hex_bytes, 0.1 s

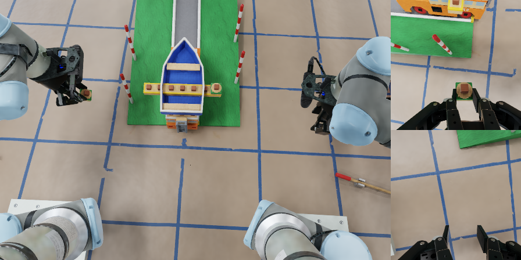R 344 738 345, 1 100 5, 22 -5 97, 50. L -306 713 413, 21 97 13, 6 12 -99, 31. Camera 900, 1 92 39, 100 -1 0

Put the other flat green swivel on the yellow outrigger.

7B97E981380080080A6CA83B7FA7FD7FC837811FFE
